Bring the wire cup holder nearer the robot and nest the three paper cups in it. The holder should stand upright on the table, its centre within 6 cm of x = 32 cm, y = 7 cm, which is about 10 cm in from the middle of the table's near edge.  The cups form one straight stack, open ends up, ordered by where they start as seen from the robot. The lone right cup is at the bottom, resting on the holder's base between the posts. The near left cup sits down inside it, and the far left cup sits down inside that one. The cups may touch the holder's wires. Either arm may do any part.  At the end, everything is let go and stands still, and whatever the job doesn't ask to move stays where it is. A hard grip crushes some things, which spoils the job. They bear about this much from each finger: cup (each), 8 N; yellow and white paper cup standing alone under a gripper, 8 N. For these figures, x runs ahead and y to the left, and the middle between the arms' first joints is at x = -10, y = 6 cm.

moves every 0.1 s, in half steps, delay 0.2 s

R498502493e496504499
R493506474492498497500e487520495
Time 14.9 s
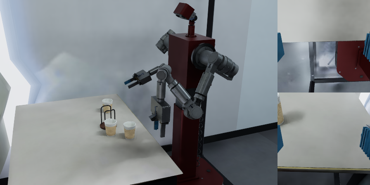C520 R477684793413537468465498593074e605647835 L526684606498600503467497594074e569655603

R487514448487498495500e474536490
R480518422480496491500e459552485
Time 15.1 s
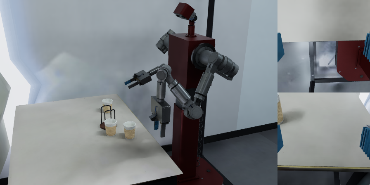C520 R477685792413538468465498593074e605648835 L526684606499600503467497594074e569655603

R477518400480492491500e446562478
R477518377477490487500e433568473
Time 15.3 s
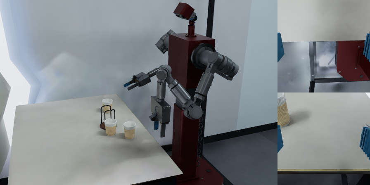C520 R475687786415538465464505593074e602652834 L526684606499600503467497594074e569655603

R476514355479484488500e416572467
R481506342481480487500e404570460
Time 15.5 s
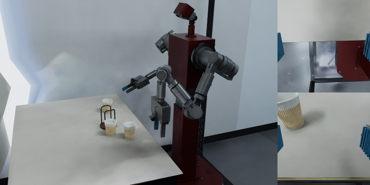C520 R473690774418539459462514591074e596659831 L526684606499600503467497594074e569655603

R486500335488478487500e391564456
R493494333493476491500e381556452
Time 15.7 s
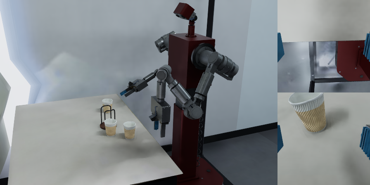C520 R471692758422540451457523587074e586667827 L526684606499600503467497594074e569655603

R497492346498474493500e378542449
R498486359506476496500e371530446
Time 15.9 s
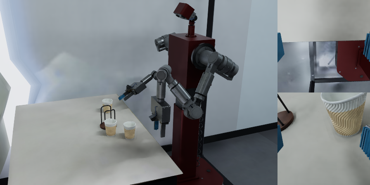C520 R470693741429542443452529582074e575673822 L526684606499600503467497594074e569655603

R503486375513478498500e372516447
R495490396520480503500e375502446
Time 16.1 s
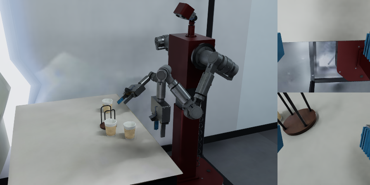C520 R470692724436544437445531577074e562677817 L526684606499600503467497594074e569655603

R489490419523486506500e383490448
R483490441523490508500e393480454
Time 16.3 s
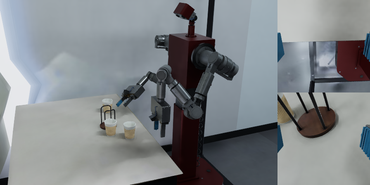C520 R470692712441548435439526575074e549679811 L526684606499600503467497594074e569655603

R476490461522494510500e409476463
R471488474523498513500e421472465
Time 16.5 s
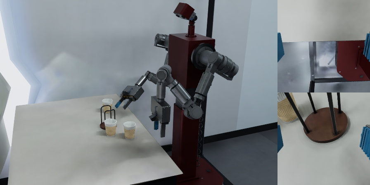C520 R469691704443552436435519574074e537678806 L526684606499600503467497594074e569655603

R473488486519500511500e436474472
R479490494512500509500e455480483
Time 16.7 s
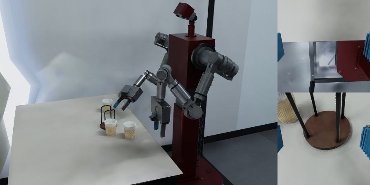C520 R467691700442556440433510574074e528675802 L526684606499600503467497594074e569655603

R486492497507500505500e474488490
R494496500e489494494
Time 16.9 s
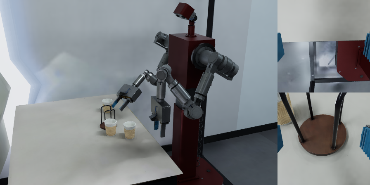C520 R464690699441557443433504574074e522673799 L526684606499600503467497594074e569655603

hold
hold
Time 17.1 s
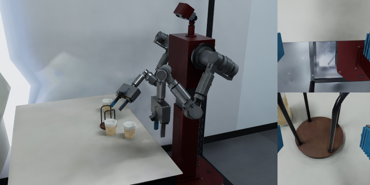C520 R463689698440558445433501574074e520672798 L526684606499600503467497594074e569655603

hold
hold
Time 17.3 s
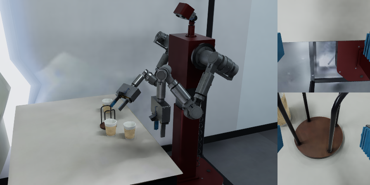C520 R463689699440558445433501574074e520672798 L526684606499600503467497594074e569655603

R492504497502512501463
R483512494502526501463
R482514491499530502486
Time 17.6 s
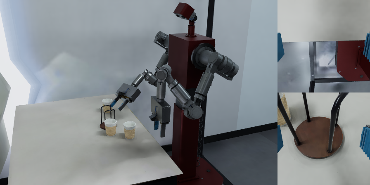C520 R462690699439558446435501576064e520672797 L526684606499600503467497594074e569655603

R482514491499528502500
R482514491500528500500e494480451
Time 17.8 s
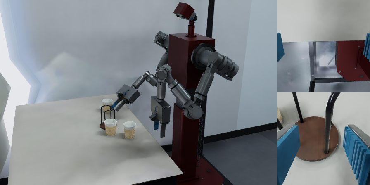C520 R460691698433558453443501582041e522671792 L526684606499600503467497594074e569655603

R481514493500530500500e488474451
R481512493500528500500
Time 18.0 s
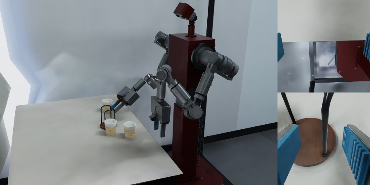C520 R458693697429558461453501588040e523670787 L526684606499600503467497594074e569655603

R482512491502528501500
R489506496502516501461
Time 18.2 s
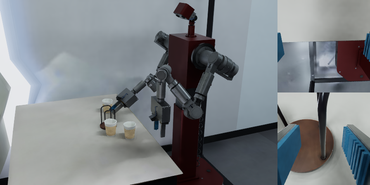C520 R456695697425558470463501593040e522667781 L526684606499600503467497594074e569655603

R499496496499502502461e489492494
R500500500500500500485e488496504
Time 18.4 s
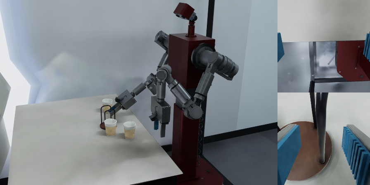C520 R455696696422559477471500596027e523665776 L526684606499600503467497594074e569655603

R497500501500500500495
R500500500500500500495
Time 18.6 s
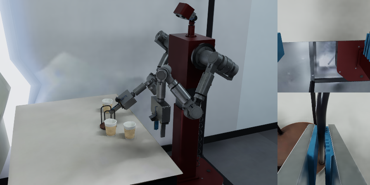C520 R455696695422558477472500596006e522664776 L526684606499600503467497594074e569655603

R500500500500500500495
R502486501
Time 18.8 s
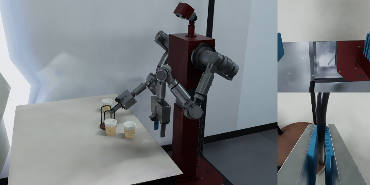C520 R455696695422558477472500596006e522664776 L526684606499600503467497594074e569655603

R506476502
R521470508500484500495
R536464513500468500495e463516565
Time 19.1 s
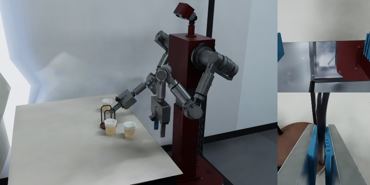C520 R455695696422558477472500596006e522664776 L526684606499600503467497594074e569655603

R536470518500466500495e458512574
R536474518500466500495
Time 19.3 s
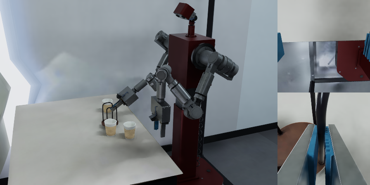C520 R458690696424558470463500593006e520665780 L526684606499600503467497594074e569655603

R517486511500480500495
R503498503
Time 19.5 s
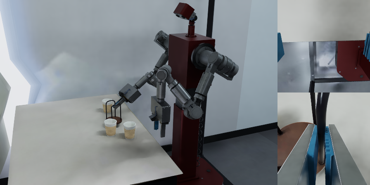C520 R462687698429558461451500587006e516667787 L526684606499600503467497594074e569655603

hold
hold
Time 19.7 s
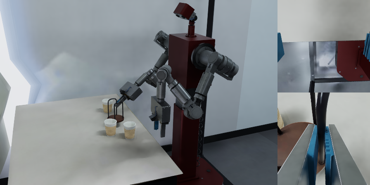C520 R463686699431558456447500585006e515667791 L526684606499600503467497594074e569655603

hold
R506502502500484500495
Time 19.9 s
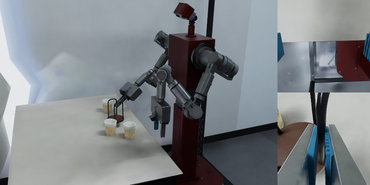C520 R463686699431558456447500585006e514667792 L526684606499600503467497594074e569655603

R513508505500468500495
R512512507500464500495
R511514510500464500495
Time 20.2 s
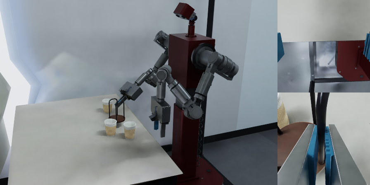C520 R465686698435558450439500579006e513668795 L526684606499600503467497594074e569655603

R512512509500462500495
R509512510502462501495
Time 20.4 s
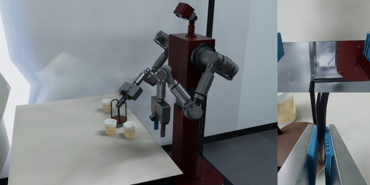C520 R467688699443558442428500570006e510668803 L526684606499600503467497594074e569655603

R512510507500464500495
R512512509501464498495
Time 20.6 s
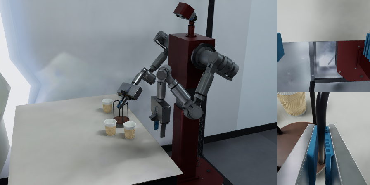C520 R468689700452558434419500558006e507666811 L526684606499600503467497594074e569655603

R511512510501464498495
R511510510500464500495
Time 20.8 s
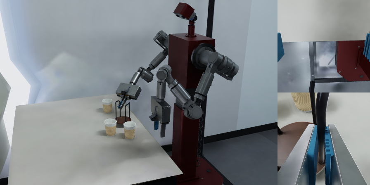C520 R470690700462558428411500546006e503663818 L526684606499600503467497594074e569655603

R512508509500464500495
R514510507501464498495e435412532
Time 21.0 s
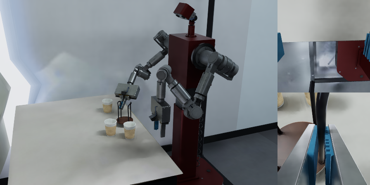C520 R472691701473558423406500533006e499658823 L526684606499600503467497594074e569655603

R506516507499480497495e454436520
R495522507
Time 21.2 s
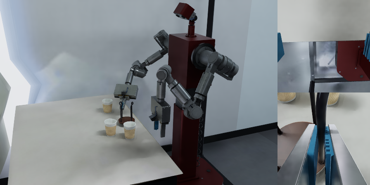C520 R473692702485558420402500519006e494652827 L526684606499600503467497594074e569655603

R499518502
R504510501500500500526
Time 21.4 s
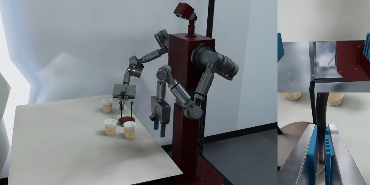C520 R472693703488557419401500514006e490646829 L526684606499600503467497594074e569655603

R502502501500500500526e491488501
R500500500500500500510e491486501
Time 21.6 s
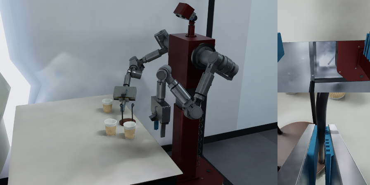C520 R473696703489558419401501514013e490647829 L526684606499600503467497594074e569655603

hold
hold
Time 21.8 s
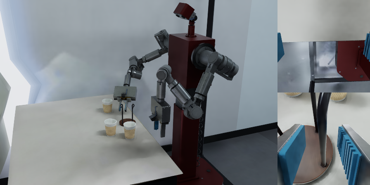C520 R474695702489557419401501514030e490646829 L526684606499600503467497594074e569655603

hold
R503492514
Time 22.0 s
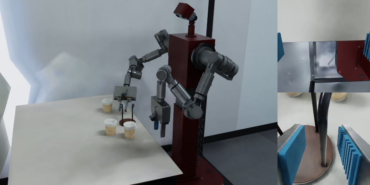C520 R474695702489557419401501514030e489645829 L526684606499600503467497594074e569655603

R505482527
R489468541
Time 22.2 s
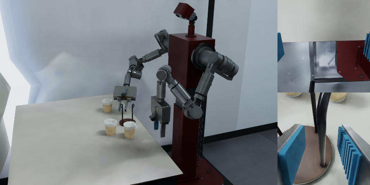C520 R474695703489557419401501514030e489645830 L526684606499600503467497594074e569655603

R475458551e479434546
R457450554505512491500e477426539
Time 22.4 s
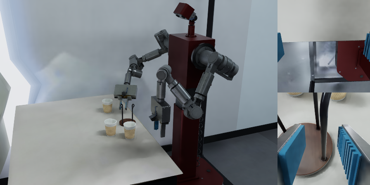C520 R474693707489557419401501514031e489643833 L526684606499600503467497594074e569655603

R444446554512524485500
R442446553513528481500
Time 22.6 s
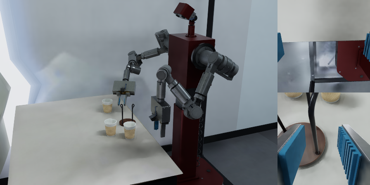C520 R471688712489558419401502516031e487636837 L526684606499600503467497594074e569655603

R443446551511528481500
R442444553511530481500e502500505
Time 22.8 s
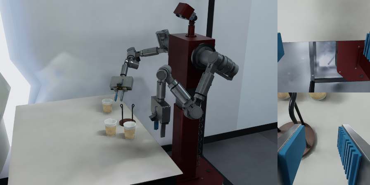C520 R465682718485563423404508525031e485630840 L526684606499600503467497594074e569655603

R444446554512528479500
R454454545512528479500
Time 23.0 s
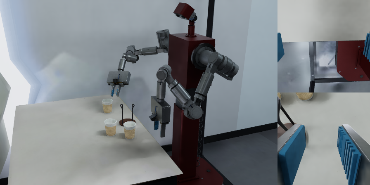C520 R458676723481567428408513536031e485627841 L526684606499600503467497594074e569655603

R461458537511528481500
R480478520508514490500
